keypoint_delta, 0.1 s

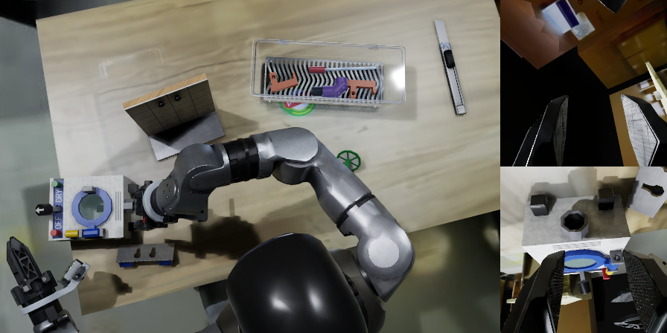R -191 836 67, -57 82 -8, 2 -8 -100, 42. L -383 805 8, -45 -13 88, -52 84 -15, 39. Camera 931, 0 99 17, 100 0 0

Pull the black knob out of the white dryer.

R496497501500499510501502501 L483501497527493515539513512
